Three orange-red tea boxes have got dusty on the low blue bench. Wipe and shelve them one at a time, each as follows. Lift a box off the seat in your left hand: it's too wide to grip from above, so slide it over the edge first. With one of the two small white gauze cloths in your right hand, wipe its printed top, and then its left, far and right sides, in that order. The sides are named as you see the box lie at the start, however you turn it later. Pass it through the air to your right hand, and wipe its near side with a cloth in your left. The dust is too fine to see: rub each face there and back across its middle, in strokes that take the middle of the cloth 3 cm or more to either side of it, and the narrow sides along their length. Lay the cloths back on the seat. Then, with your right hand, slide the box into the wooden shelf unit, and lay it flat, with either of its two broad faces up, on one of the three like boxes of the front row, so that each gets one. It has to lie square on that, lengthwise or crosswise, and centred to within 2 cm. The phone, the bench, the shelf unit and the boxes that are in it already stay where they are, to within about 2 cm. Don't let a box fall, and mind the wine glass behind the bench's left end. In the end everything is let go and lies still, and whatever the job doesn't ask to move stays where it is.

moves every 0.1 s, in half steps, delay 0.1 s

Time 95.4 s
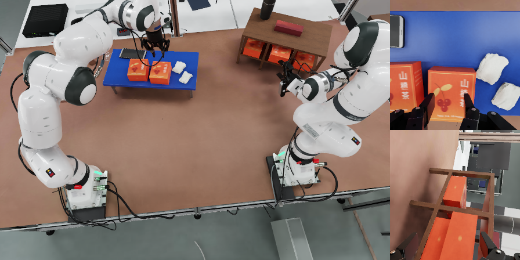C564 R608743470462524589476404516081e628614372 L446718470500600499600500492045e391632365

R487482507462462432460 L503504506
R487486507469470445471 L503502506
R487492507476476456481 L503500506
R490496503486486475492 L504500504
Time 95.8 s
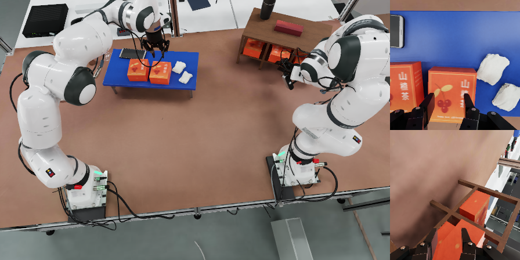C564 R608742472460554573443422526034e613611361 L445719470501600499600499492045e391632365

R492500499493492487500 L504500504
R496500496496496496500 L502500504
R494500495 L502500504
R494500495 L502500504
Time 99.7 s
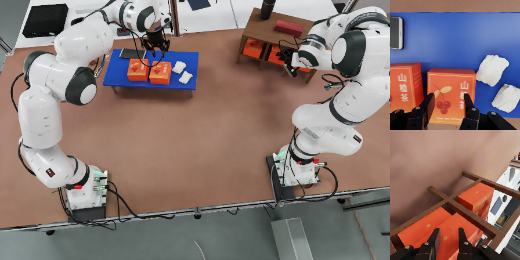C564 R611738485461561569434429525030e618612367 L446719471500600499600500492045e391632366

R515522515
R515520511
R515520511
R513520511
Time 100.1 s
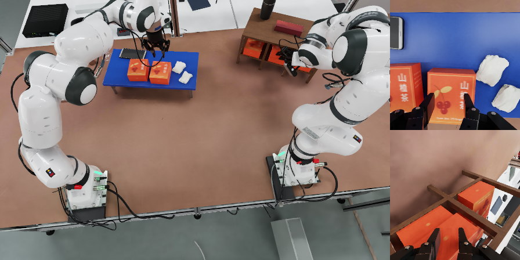C564 R611738486461561569434429525030e619612368 L446719471500600499600500492045e391632366

R513520509
R509516507
R506510505
R502504502
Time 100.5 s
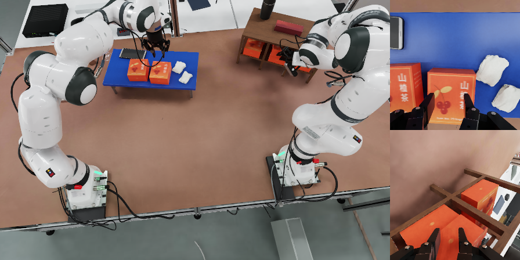C564 R613740487461561569435429527030e621613371 L446719471500600499600500492045e391632366

hold
R498496498
R498496498
R496496498
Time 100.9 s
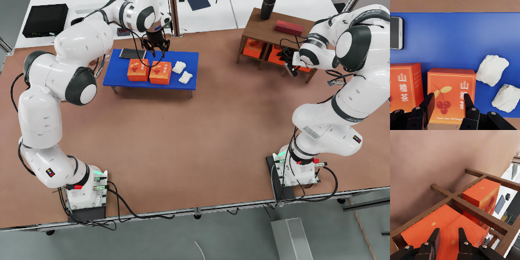C564 R613741487461561569436429528030e623613372 L446719471500600500600500492045e391632366

R496496498
R496496498
R496496498
R496496498
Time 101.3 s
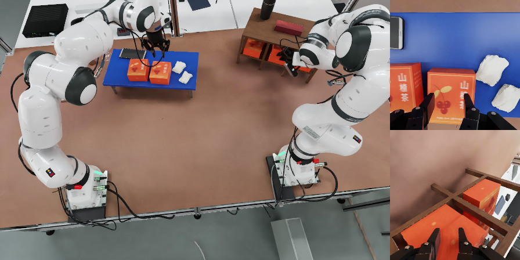C564 R613741487461562569435429527030e623613372 L446719471500600500600500492045e391632366

R496496498
R496496498
R496496498
R498496498
R498496498
R500496498
R500496496
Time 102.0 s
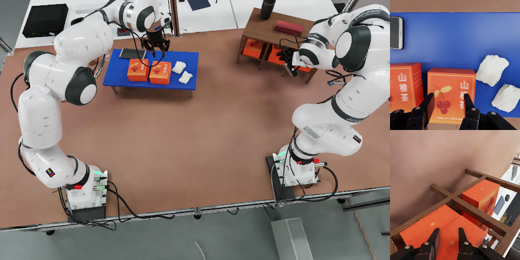C564 R613741487461561569435429527030e622613372 L446719471500600499600500492045e391632366

R500498496
R500500496
R503496486
R504490478
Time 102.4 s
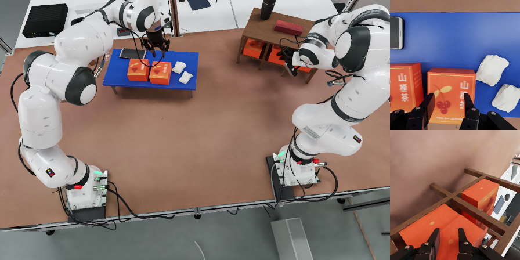C564 R613740487461561569435429527030e622613371 L446719471500600499600500492045e391632366

R510474455
R516458435
R532434417
R547414402
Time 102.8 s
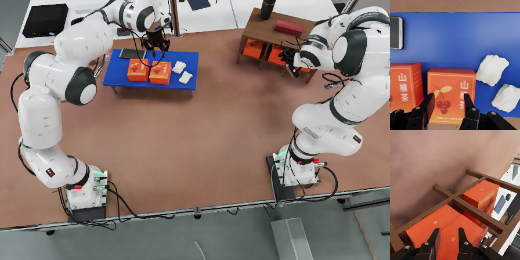C564 R614738483463562569434430527030e617612365 L446719471500600499600500492045e391632366

R555408405
R555410409
R535436431
R519464452
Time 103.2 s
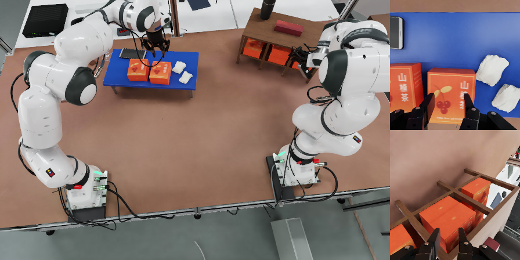C564 R623725471463561570434430527030e604611348 L446719471500600499600500492045e391632366

R505488470498496504500
R497502484495494506500
R499508492495494506500
R499506494495496506500
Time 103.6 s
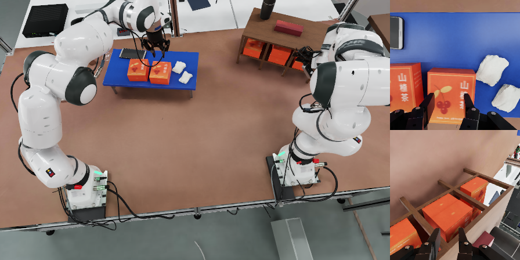C564 R624721467464561571434430526030e598612340 L446719471500600499600500492045e391632366

R500506496495496506500
R500506496495496506500
R500504498495496506500
R500504500
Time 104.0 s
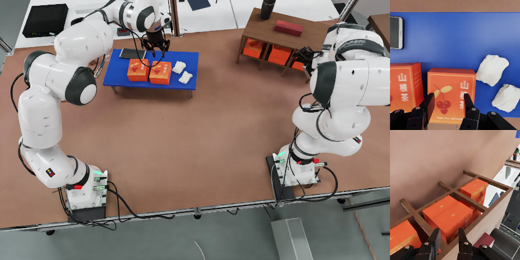C564 R624722466462561570434430526030e598612341 L446719471500600499600500492045e391632366

R500504502
R500504504
R500504504
R499502506
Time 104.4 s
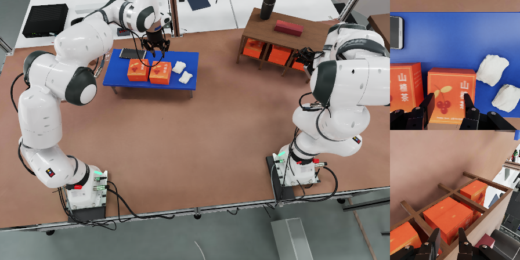C564 R624722466461561569435429527030e598612341 L446719471500600499600500492045e391632366

R499500506
R499498506
R502498504
hold
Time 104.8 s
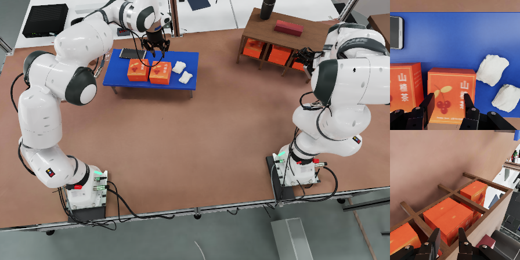C564 R624722466461561569435429527030e598612342 L446719471500600499600500492045e391632366

hold
hold
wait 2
R488494499504492498540 L501510512
R476488496506484497540 L502520522
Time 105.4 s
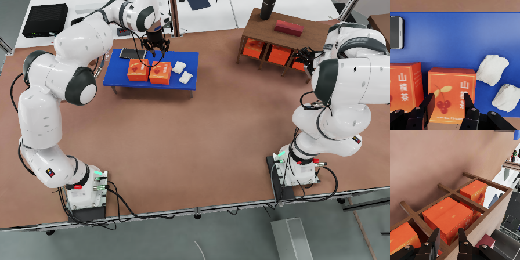C564 R624722466461561568435429526030e599612342 L446719471500600499600500492045e391632366

R446472493513462495540 L503548551
R421458491519444492538 L507574577
R398456495525430488526 L512598587
R384460497529424487514 L520614588
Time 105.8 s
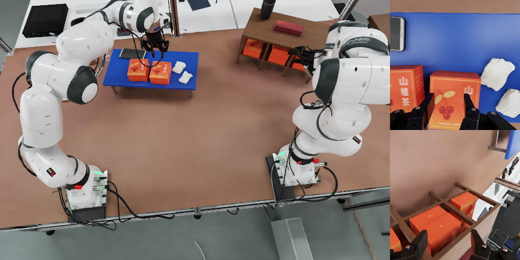C564 R616719466448559562430429510071e599611342 L444723474500600499600500494045e391635368

R371472502530420485500 L526612567502506498500
R367482508530420485500 L528600545502506496500
R364490514530418483500 L525570512502508496500
R362494519530418483500 L521544486501506494500
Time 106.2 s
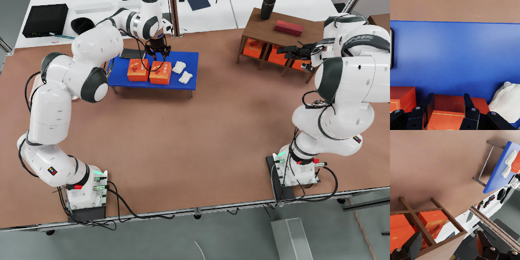C564 R599714465431556545429436471080e601611343 L444739481498600499600502494045e394643375

R361496521532418483500 L514524455501506494500
R359494521532418483500 L507514428501506494500
R362492519534418481500 L500506412498504496500
R362490517534418481500 L497502403
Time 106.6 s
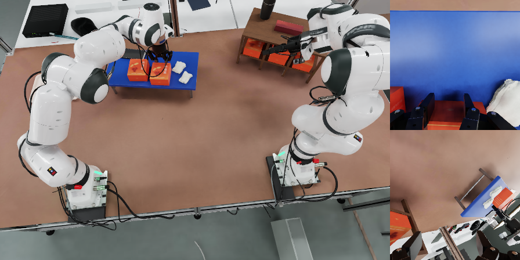C564 R580713466423560523442450436080e607610351 L446744476499600500600501493045e395642373

R362488517534418479500 L493500423
R364488518536420479500 L491502445
R363488522536420479500 L491502471
R365492524538422479500 L493504487
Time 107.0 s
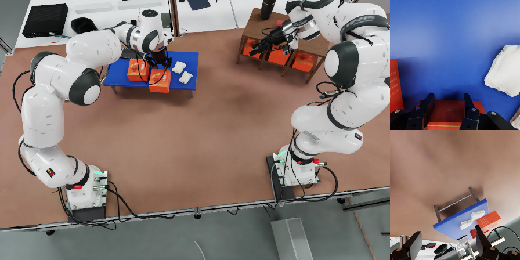C564 R561712467427568500470467410080e611611360 L446744465500600498600500491045e393635367

R365492526538422477500 L496504498
R363492525538424479500
R363488525538424479500
R361488525538424479500
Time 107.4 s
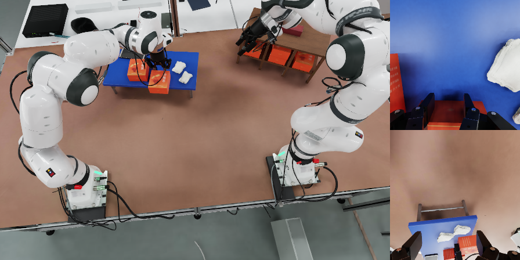C564 R545711469442580485505486401080e613613370 L445744464500600498600500492045e392633366

R361486523538426479500e484536585
R359486523538428477500e472540584
R360486519536428475500
R362486515537428473500
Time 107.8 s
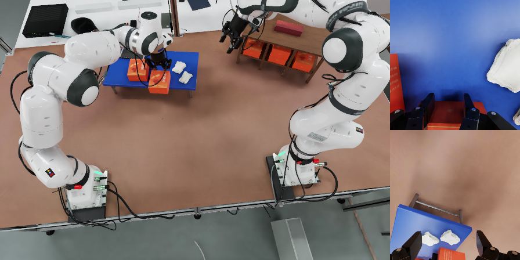C564 R528711472463591484542501409080e612618382 L445744464500600499600500492045e393633366

R366484512535430471500
R371484510533432471500
R377484509531436471500
R383484507529440473500
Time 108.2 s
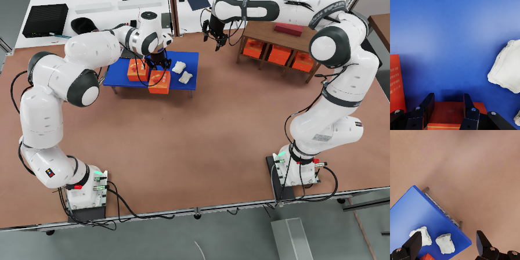C564 R512709475485599495572507431080e604624391 L445744464499600499600501492045e393633365

R405486503520454480500
R428488499513464487500
R454490496505476494500
R472488493500484498500
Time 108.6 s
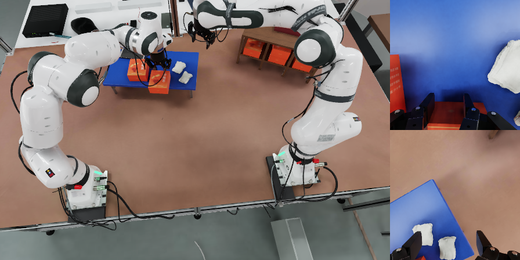C564 R500709477497600505585505448080e595630396 L445744464499600499600501492045e393633365

R479488490498488500500
R479488486498490502500
R476488482500490502500
R476490480500490502500
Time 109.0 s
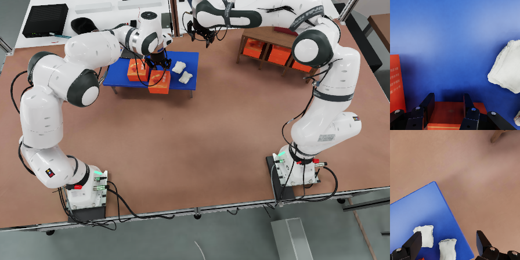C564 R500709479498600505586504449080e594631397 L445744464499600499600501492045e393633365

R478492480498492502500
R483494484
R491496491
R496498496
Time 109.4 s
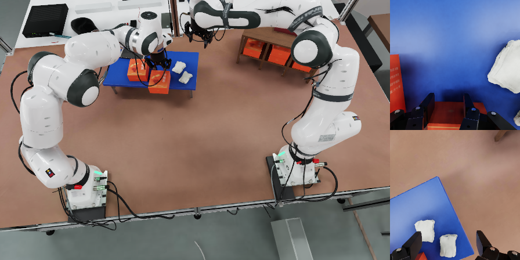C564 R498708477498600505588504453080e593631396 L445744464500600499600500492045e393633365

hold
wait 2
L500500500
L500502498
L499504494
